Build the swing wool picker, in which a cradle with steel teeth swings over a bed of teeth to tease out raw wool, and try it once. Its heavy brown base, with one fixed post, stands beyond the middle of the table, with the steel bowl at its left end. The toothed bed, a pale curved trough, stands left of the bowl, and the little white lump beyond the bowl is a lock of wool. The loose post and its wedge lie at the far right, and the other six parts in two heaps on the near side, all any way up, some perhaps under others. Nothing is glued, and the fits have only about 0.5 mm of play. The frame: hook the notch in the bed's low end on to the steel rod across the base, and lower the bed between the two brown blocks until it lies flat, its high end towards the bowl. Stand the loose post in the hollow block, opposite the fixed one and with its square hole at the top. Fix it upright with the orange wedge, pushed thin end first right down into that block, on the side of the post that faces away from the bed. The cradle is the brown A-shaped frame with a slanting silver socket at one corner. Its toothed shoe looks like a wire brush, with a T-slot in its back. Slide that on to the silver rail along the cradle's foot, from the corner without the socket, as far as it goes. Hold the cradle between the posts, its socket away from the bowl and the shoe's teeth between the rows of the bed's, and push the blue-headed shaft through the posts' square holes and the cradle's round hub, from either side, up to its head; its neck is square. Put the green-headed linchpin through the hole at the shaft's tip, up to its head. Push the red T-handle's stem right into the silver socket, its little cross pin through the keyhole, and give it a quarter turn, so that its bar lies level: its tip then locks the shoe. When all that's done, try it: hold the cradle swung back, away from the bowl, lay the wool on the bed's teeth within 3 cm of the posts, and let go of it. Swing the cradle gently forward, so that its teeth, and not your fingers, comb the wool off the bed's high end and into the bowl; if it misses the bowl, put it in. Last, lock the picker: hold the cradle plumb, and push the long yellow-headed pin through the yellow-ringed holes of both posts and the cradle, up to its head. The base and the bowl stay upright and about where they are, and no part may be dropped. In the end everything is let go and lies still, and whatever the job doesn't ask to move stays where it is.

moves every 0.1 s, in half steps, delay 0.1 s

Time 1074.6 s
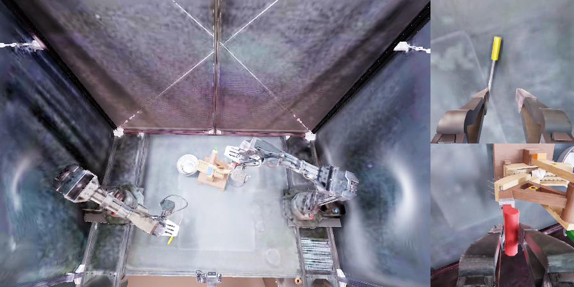C565 R528723329483598504405482527013 L449771259510599507405508531034

L485510475512518505500
L487510479510516505500
L489508483508512504500
L491508486508510502500
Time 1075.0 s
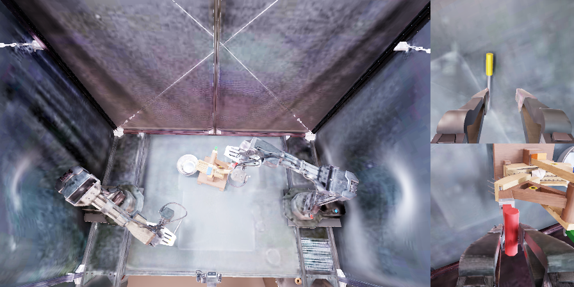C565 R528723329483598504405482527013 L447772255509599511409504541034

L494508492508506502500
L494508492506506502500
L494506492506506502500
L493506490506508504500
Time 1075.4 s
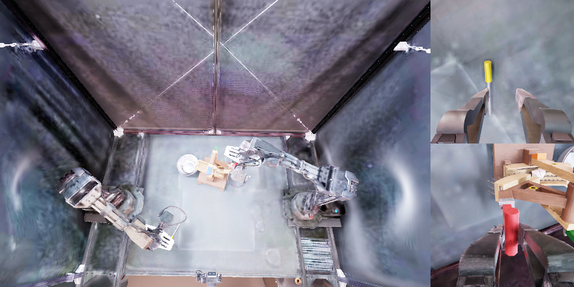C565 R528723329483598504405482527013 L445773252509599512411503545034

L496506494506506504500
L498506498506504502500
L498506504
L500504504
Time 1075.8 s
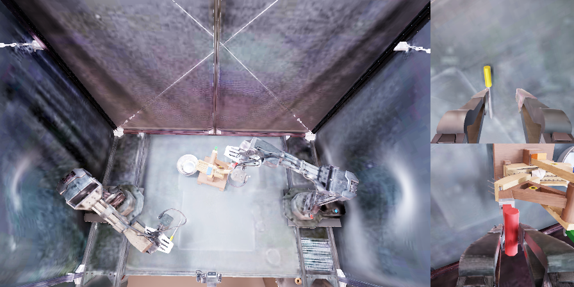C565 R528723329483598504405482527013 L445773251509599514412501547034

L502504504
L502504506
L500504504
hold
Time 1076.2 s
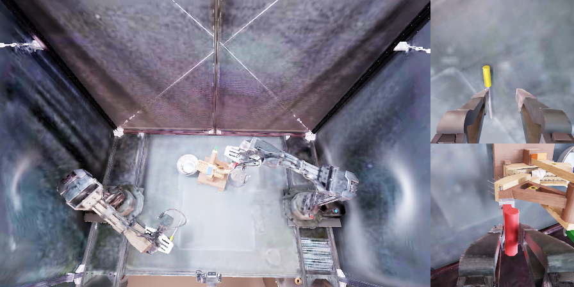C565 R528723329483598504405482527013 L445774251508599515412500548034

hold
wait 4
R500504500500498504490 L508502492
R502508500500498508490 L511504485498498500500
R504514500503500516490 L519506479
